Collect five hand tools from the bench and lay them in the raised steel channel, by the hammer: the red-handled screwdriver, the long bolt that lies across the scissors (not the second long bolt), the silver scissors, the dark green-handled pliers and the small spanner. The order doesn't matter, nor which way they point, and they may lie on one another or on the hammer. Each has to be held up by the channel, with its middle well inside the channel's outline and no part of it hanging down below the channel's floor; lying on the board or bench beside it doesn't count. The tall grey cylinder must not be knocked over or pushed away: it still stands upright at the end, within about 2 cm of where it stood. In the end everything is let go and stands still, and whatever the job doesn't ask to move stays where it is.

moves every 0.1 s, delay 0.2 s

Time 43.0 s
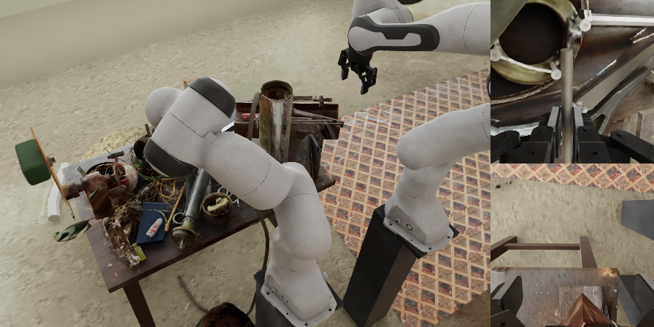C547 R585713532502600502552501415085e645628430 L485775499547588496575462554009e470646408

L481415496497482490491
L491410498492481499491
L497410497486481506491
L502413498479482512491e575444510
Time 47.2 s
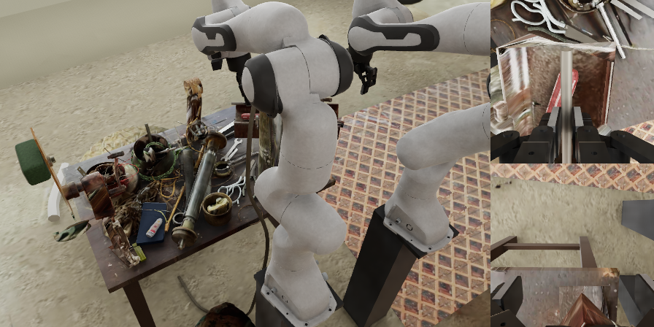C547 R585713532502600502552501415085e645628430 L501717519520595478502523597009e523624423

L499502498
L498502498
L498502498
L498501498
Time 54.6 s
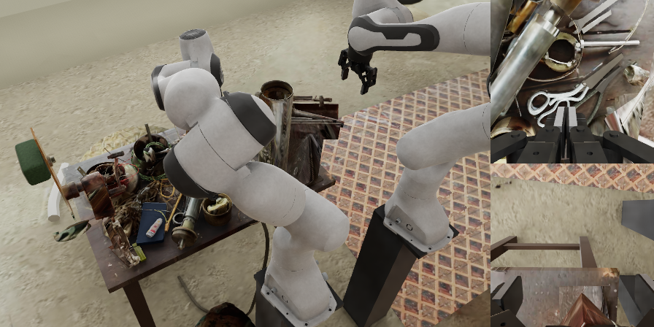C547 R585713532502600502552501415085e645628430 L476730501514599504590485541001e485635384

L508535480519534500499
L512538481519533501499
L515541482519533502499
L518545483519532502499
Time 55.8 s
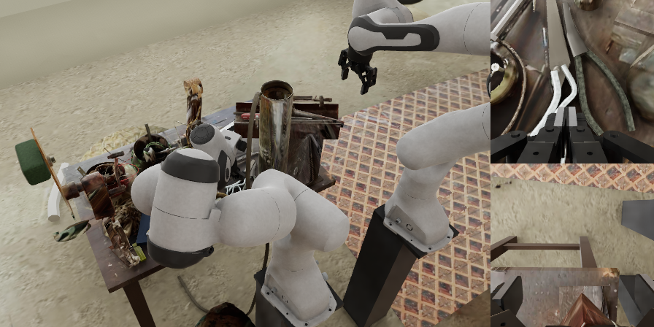C547 R585713532502600502552501415085e645628430 L490773487524591534585497447001e469657369

L481501503501500503499
L480501501
L481502501
L483502500
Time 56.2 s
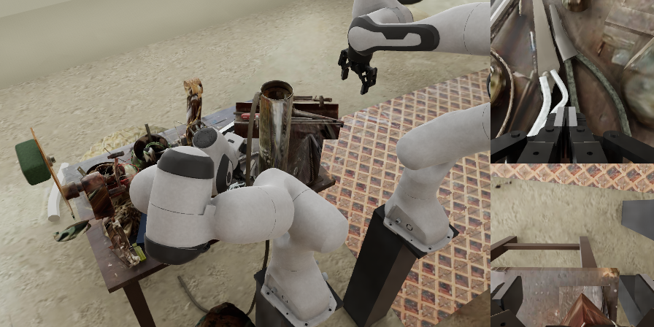C547 R585713532502600502552501415085e645628430 L492775488525591534583498444001e467658371

L489502499
L495501498
L500501498
L502500498
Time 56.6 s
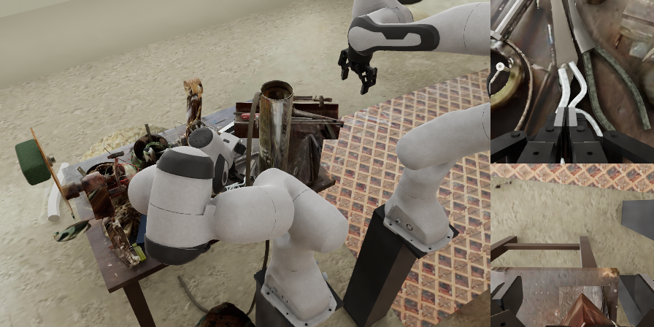C547 R585713532502600502552501415085e645628430 L487775488523591535584500445001e467658371

L502500498
L502499499
L502499499
L502499499
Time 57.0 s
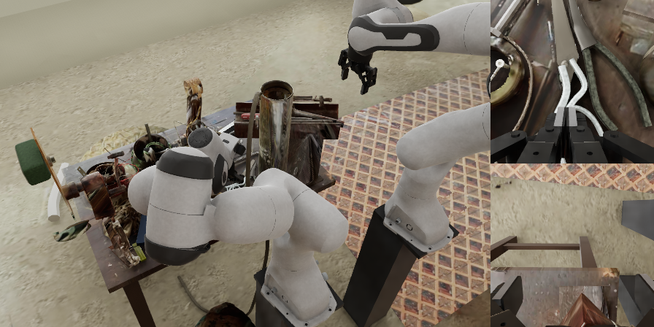C547 R585713532502600502552501415085e645628430 L487775488523591534583500445001e467659371

hold
hold
hold
hold
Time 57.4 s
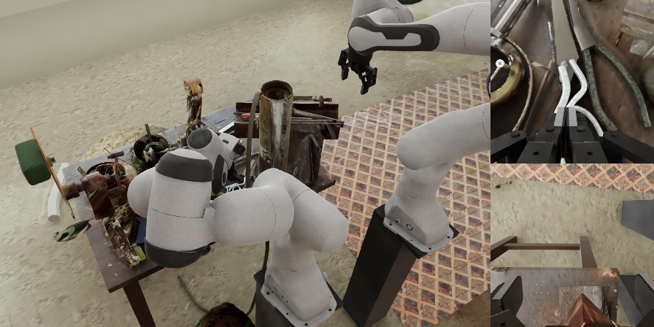C547 R585713532502600502552501415085e645628430 L487775488523591535584499445001e466659370

L501504500
L500509500500501500499
L500511500
L500512501
L501511504
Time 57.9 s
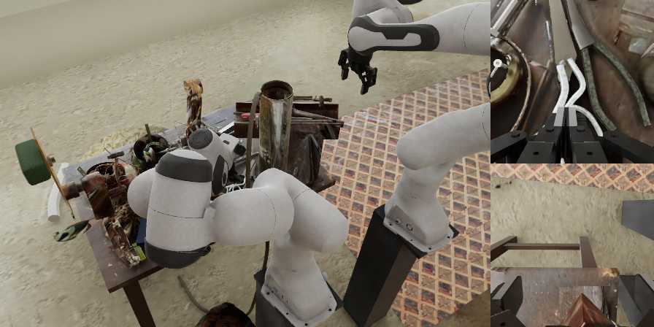C547 R585713532502600502552501415085e645628430 L487776487523591534583500444001e466660370

L501509506
L500507508
L498507509
L496506509
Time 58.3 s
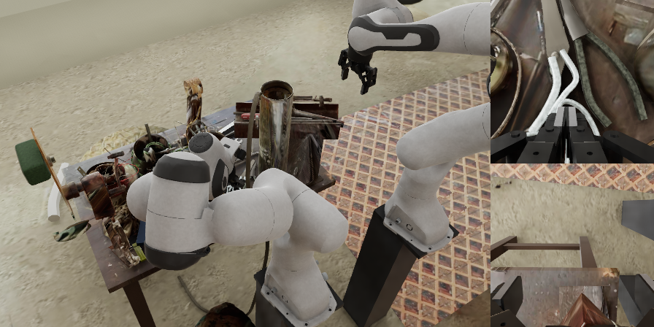C547 R585713532502600502552501415085e645628430 L488779486524591533582499443001e466661370

L495507510
L495506510
L495506510
L496506510
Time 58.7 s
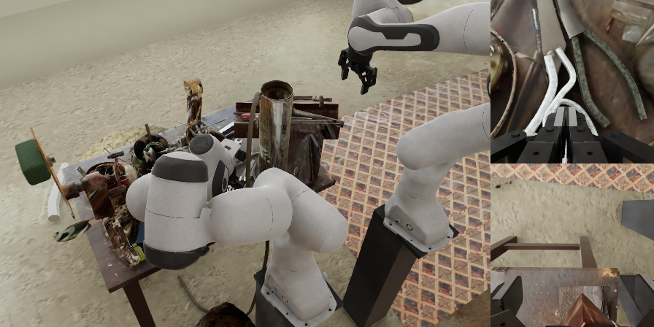C547 R585713532502600502552501415085e645628430 L488780486524591533582499442001e465661371

L496507510
L496505510e492505509
L495504510e493505508
L495503510
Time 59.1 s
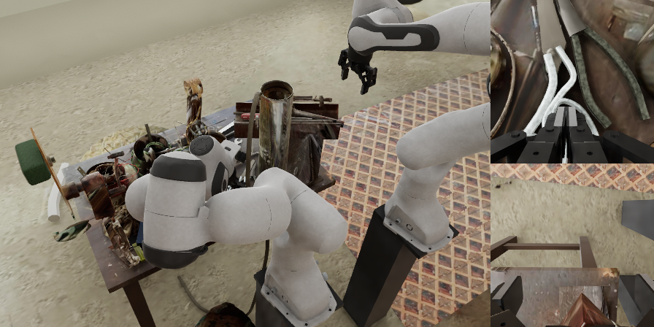C547 R585713532502600502552501415085e645628430 L488781486524591533582499442001e464662371

L495503508
L495503507
L495503507
L496503507
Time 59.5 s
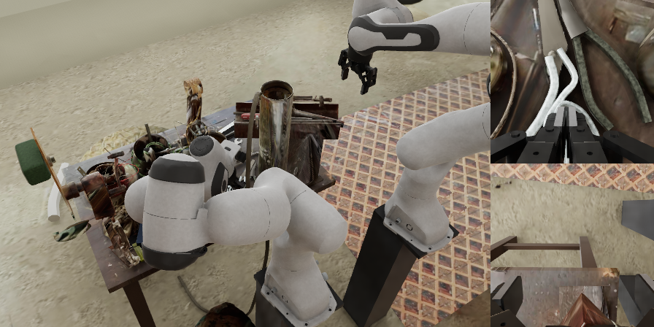C547 R585713532502600502552501415085e645628430 L488781486524591534582499443001e463663371

L497503506
L498503503
L498503500
L499503498
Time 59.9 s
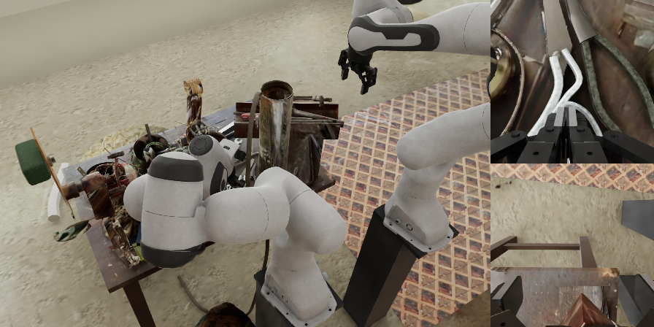C547 R585713532502600502552501415085e645628430 L488781489524591535583500444001e462664373

L499503497
L499503497
L499503497
L499503497
L499503497
L499503497
L499502497
L498502498
L498502499
L496502499
L494502498
L492502498
L491502497
L490502497
